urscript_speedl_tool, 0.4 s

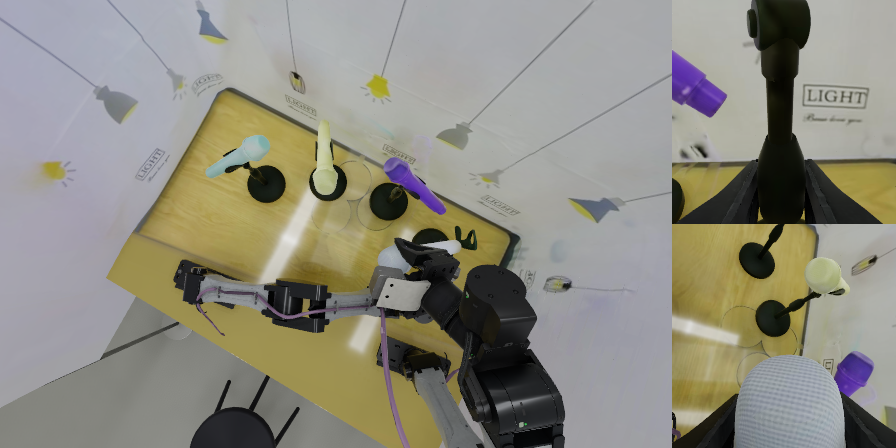R 101 486 -6, -47 67 57, 23 -54 81, 50. L 279 731 18, 52 -1 85, 85 -1 -52, 24. Camera 856, 0 99 10, 100 0 0

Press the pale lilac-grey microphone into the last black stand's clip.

speedl(in_tool([0.000, 0.000, 0.000, 0.00, 0.00, 0.00]), a=5) # right
rq_move(227) # right
speedl(in_tool([0.001, 0.006, -0.001, -0.66, 0.00, -0.01]), a=5) # left
rq_move(255) # left
